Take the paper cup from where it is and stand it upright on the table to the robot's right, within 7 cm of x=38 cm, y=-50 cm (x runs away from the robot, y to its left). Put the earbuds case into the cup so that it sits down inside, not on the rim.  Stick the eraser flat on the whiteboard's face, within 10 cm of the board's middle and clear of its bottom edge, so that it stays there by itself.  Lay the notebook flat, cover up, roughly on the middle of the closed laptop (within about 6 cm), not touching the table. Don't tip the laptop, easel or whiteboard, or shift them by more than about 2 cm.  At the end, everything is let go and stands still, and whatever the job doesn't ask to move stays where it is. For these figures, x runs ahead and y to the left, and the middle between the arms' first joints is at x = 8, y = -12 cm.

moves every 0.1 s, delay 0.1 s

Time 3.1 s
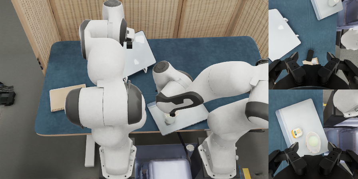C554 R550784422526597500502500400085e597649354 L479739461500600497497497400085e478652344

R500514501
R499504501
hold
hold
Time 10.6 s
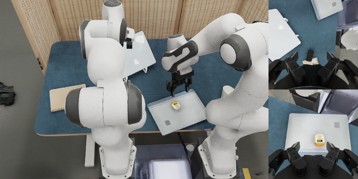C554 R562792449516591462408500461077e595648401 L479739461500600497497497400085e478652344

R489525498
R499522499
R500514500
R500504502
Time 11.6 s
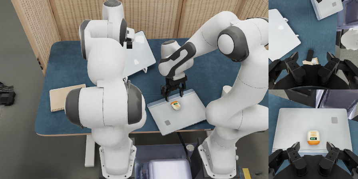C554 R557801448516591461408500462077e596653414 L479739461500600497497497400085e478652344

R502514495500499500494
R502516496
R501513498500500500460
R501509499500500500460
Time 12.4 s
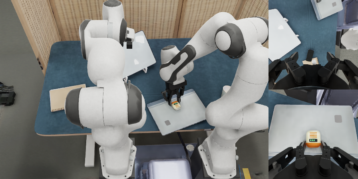C554 R558808446517590461408500461042e596656419 L479739461500600497497497400085e478652344

R500499500500500501460
R500499500500500501460
hold
hold
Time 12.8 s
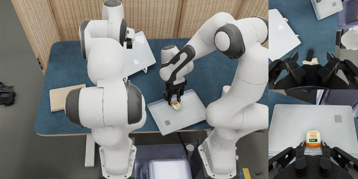C554 R558808446517590461408500461042e595656418 L479739461500600497497497400085e478652344

hold
R500493500
R500486500
R503472500
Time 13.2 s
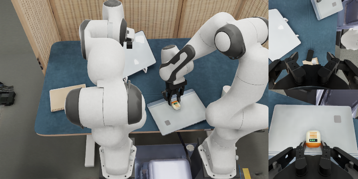C554 R557806446516591461408499461042e595654416 L479739461500600497497497400085e478652344

R504463500
R511470501501494505490
R516482501502489511490
R530493502504484518490
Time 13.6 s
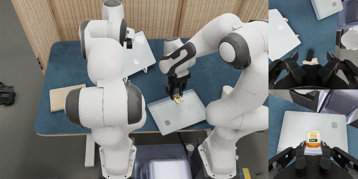C554 R560794447514592463411496455042e594649401 L479739461500600497497497400085e478652344

R538494506505480523490
R542492507505478525490
R543493507505476526490
R544492508506475528490e513497486
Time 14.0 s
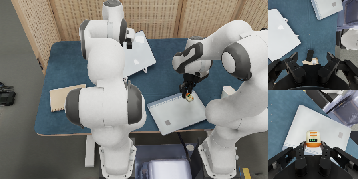C554 R574791449496595470431476432042e595646388 L479739461500600497497497400085e478652344

R547491508506474529490e517498494
R548490507506473530490
R549490508506472530490
R549490509507472531490
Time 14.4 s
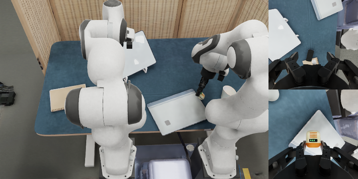C554 R590788451474592472466464413042e601645387 L479739461500600497497497400085e478652344

R550491510506473531490e528505535
R549491510506473530490e531509541
R548491509505474527490
R544492508503477524490
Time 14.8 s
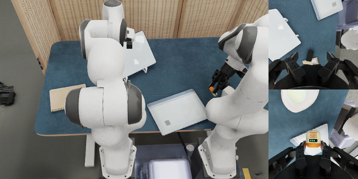C554 R609785453450580466516470406042e611647398 L479739461500600497497497400085e478652344

R540492508503477523490
R538493507503480521490
R536493506503482519490e530522531
R527495504502485515490e525518522
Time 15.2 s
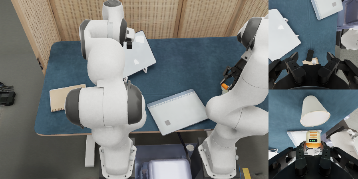C554 R626782456438563453552488415042e622655414 L479739461500600497497497400085e478652344

R522496504501488511490
R514498502501492507490
R509498501500495504490
R506499499500498502490
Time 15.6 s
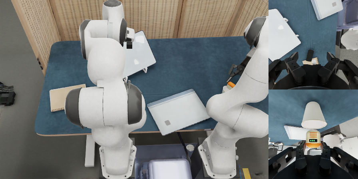C554 R633780457437556446565500424042e629660420 L479739461500600497497497400085e478652344

R503500500
hold
hold
hold
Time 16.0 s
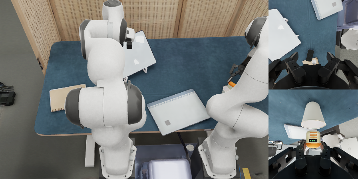C554 R634780457437555445566501425042e629661420 L479739461500600497497497400085e478652344

hold
hold
hold
hold
